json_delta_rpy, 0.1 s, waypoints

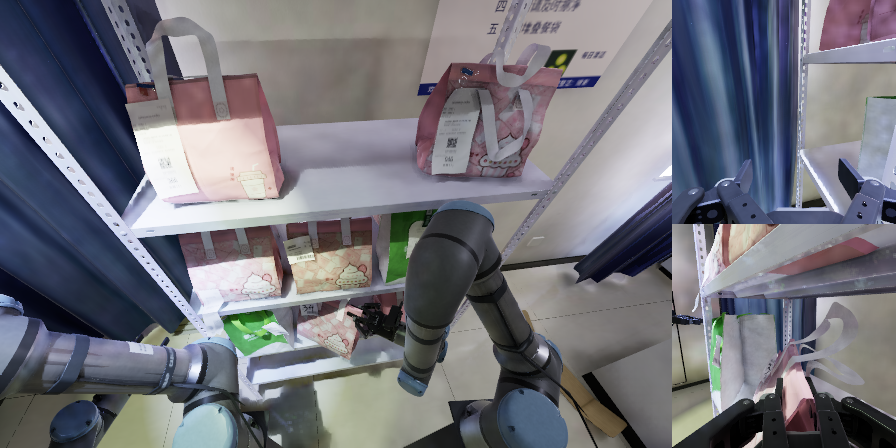R 371 -2 230, 50 87 -6, 87 -50 0, 26. L 299 651 250, 97 -15 -18, -15 -99 0, 88. Camera -69 79 1140, 69 -3 -72, -4 -100 1

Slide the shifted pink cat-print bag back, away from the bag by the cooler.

{"right": {"position": {"x": 7.9, "y": -2.3, "z": 0.0}, "rotation": {"roll": -0.6, "pitch": 0.1, "yaw": 6.1}, "grip": 0.00}, "left": {"position": {"x": 0.4, "y": -0.2, "z": -0.4}, "rotation": {"roll": 0.0, "pitch": 0.1, "yaw": -0.1}}}
